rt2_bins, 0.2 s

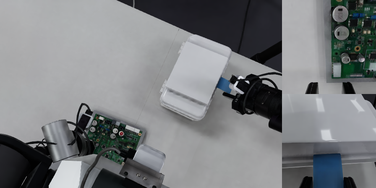R 426 -171 129, 14 70 -70, 99 -11 9, 37. L 65 201 65, 1 0 -100, 5 -100 0, 27. Camera 146 16 1166, 14 6 -99, 41 -91 0

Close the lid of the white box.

0 128 127 125 129 128 127 191 128 128 128 128 128 128 177
